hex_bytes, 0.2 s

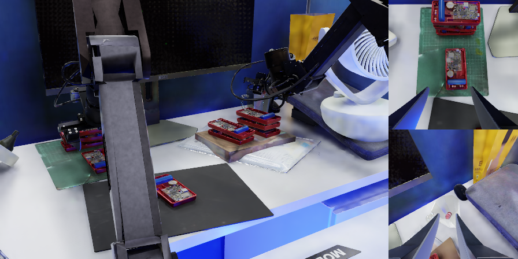R 216 301 1163, -6 30 95, 97 25 -1, 32. L -228 350 856, -24 86 45, 87 -2 49, 79. Camera 427, 0 35 94, 100 1 0

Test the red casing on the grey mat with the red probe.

7F67FE839800800800A1E800800800800800800182
